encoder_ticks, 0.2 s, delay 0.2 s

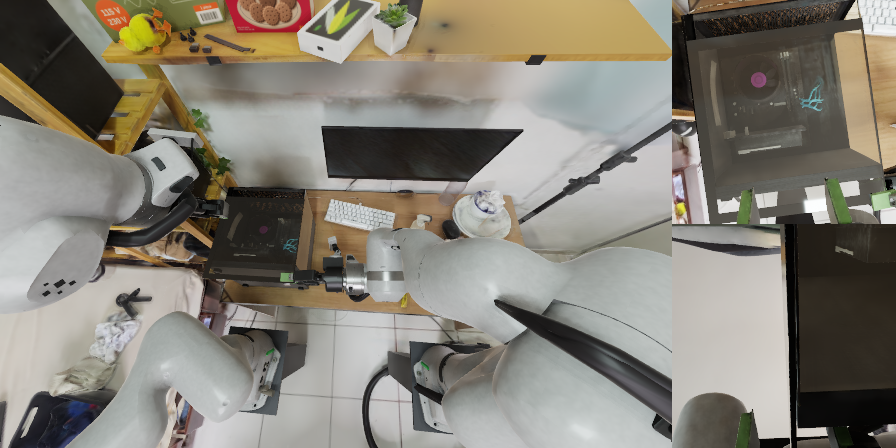R joints 34 5 13 -158 132 101 -81, 209 183 285, -7 100 2, 8 3 -100, 43. L joints -30 -69 13 -146 20 97 -21, 287 299 525, 35 0 -94, 0 -100 1, 44. Camera 66 3 971, 43 7 -90, 8 -100 -4
2433,2100,2193,254,3545,3201,1129,43,1706,1267,2193,390,2274,3155,1803,44

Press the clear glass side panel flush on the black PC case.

2436,2098,2196,248,3551,3204,1126,44,1706,1267,2193,390,2274,3155,1803,44
